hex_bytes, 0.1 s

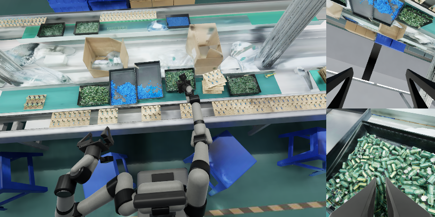R 94 1046 712, -49 41 76, 84 -1 55, 16. L -297 714 222, -7 39 92, -93 32 -21, 89. Camera 1090, -1 90 43, 100 2 0

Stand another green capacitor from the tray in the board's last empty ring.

7F1802802800800800D38800800800800800800021
